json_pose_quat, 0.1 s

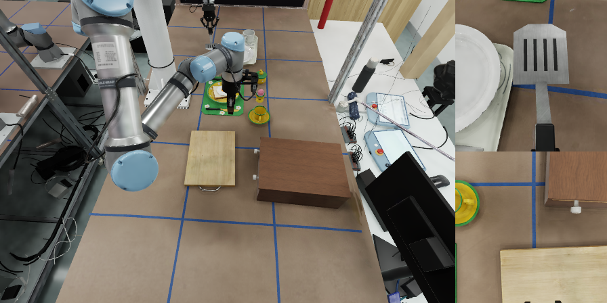R 383 -409 285, 0 0 -100, -1 -100 0, 28. L 205 507 130, 5 -32 -95, -99 -12 -1, 20. Camera 400 -1124 1003, -2 57 -82, 100 5 0
{"right": {"position": [0.383, -0.409, 0.285], "rotation": [0.000, 1.000, -0.005, -0.001], "gripper": 0.028}, "left": {"position": [0.205, 0.507, 0.130], "rotation": [0.106, 0.737, -0.656, 0.125], "gripper": 0.020}}

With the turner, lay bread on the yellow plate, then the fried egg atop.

{"right": {"rotation": [0.001, 1.000, -0.005, -0.001]}, "left": {"position": [0.181, 0.558, 0.066], "rotation": [0.144, 0.738, -0.638, 0.165], "gripper": 0.000}}
